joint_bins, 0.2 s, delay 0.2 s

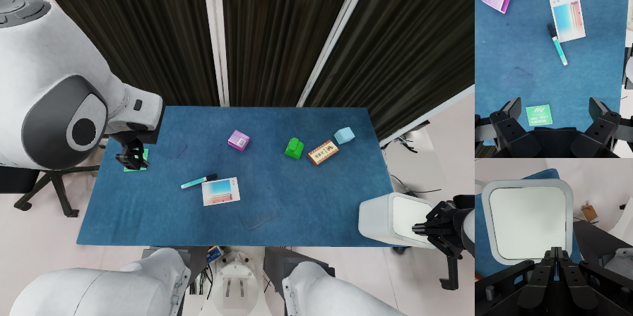R joints -24 -46 -25 -165 -20 118 26, 195 -468 227, -3 3 -100, -98 22 3, 1. L joints 0 -41 -1 -154 1 113 44, 329 255 304, 0 2 -100, -100 -2 0, 85. Camera 149 10 750, 36 3 -93, 9 -100 0

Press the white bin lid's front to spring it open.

126 129 126 128 127 129 127 0 128 128 128 128 128 128 128 255
